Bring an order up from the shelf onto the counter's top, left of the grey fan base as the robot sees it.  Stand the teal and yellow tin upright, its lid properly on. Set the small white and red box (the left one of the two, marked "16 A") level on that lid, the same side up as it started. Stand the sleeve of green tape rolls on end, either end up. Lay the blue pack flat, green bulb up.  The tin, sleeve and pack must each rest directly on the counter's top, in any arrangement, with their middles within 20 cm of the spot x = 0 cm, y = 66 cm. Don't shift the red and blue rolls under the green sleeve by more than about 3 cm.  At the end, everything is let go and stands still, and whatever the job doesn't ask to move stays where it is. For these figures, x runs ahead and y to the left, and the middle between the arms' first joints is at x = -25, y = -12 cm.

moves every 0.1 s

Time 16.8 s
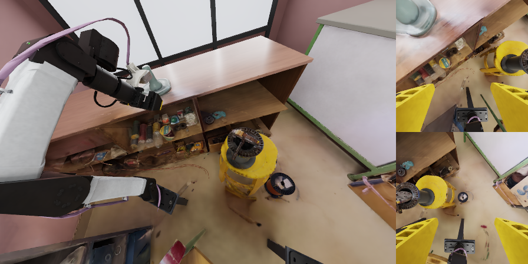C554 R603566268515589544594501466095 L439566333516589544593502463094

L499502506505490499500
L497504511509481497500
L496518513514470495500
L496525516518463494500
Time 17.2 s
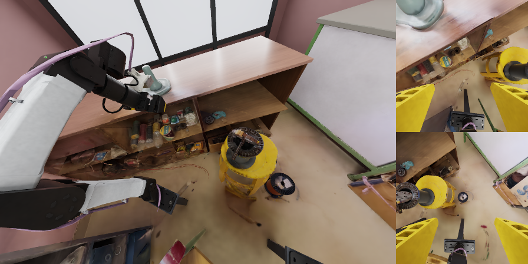C554 R603566268515589544594501466095 L439573333509587548597502478094

L495536518521459494500
L494540524524457494500
L493548528526455496500
L493551530528455497500
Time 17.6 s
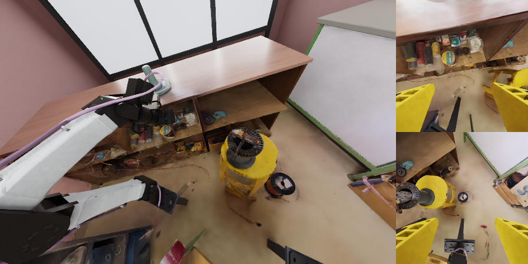C554 R603566268515589544594501466095 L439594335489580558599504513094

L492554531529455499500
L491556531530455500500
L491559530529456502500
L493561528530457503500
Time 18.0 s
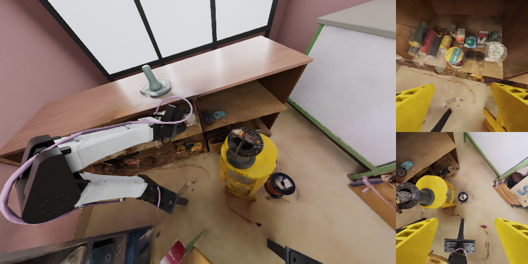C554 R603566268515589544594501466095 L437619340460569560587507550094

L489557529528462504500
L485554529526467505500
L477540526519477504500
L475527526513485504500
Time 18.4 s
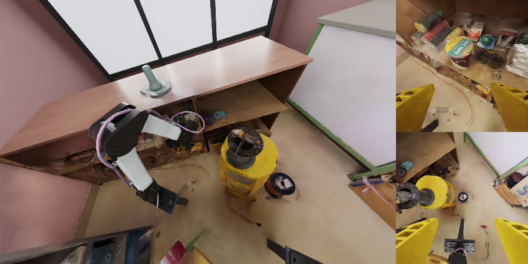C554 R603566268515589544594501466095 L433642345439558554569507572094

L480507521510491502500
L489497515508495502500
L497493508505498503500
L497494505503499504500
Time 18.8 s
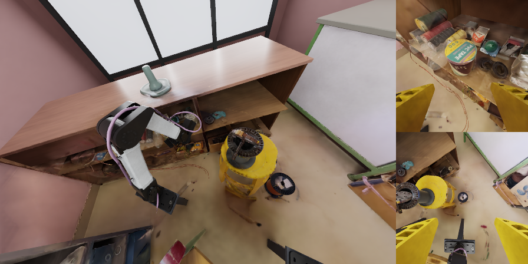C554 R603566268515589544594501466095 L430644349437556554565500576094

L496495503502499504500
L496496502501499504500
L497497501500499504500
L497498500500500503500
